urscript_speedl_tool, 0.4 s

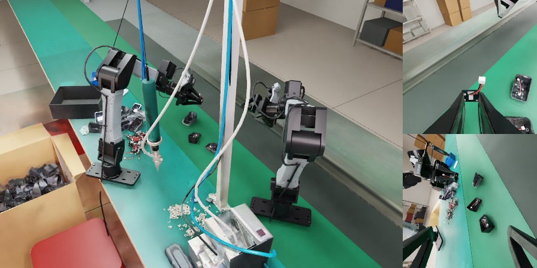R 191 675 1015, -69 41 59, 64 73 23, 90. L -6 720 1170, 93 36 -12, -19 17 -97, 19. Camera 882, 0 61 79, 100 0 0

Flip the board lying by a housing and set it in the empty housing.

speedl(in_tool([-0.022, 0.033, -0.061, -0.69, 0.24, 0.04]), a=5) # right
rq_move(21) # right
speedl(in_tool([-0.082, -0.048, -0.027, 0.02, -0.51, -0.51]), a=5) # left
rq_move(209) # left
